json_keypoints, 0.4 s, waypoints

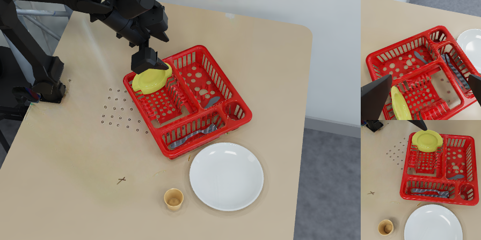R 346 9 252, 64 8 -76, 16 -99 3, 86. Camera 490 -685 1133, -8 50 -86, 99 15 0
{"arm": {"points": [268.4, -0.2, 342.9, 337.4, 61.5, 249.9, 354.0, -43.2, 253.2]}}

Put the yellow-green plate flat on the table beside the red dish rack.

{"arm": {"points": [288.3, 1.9, 284.7, 284.6, 79.4, 178.9, 338.5, -10.7, 164.2]}}
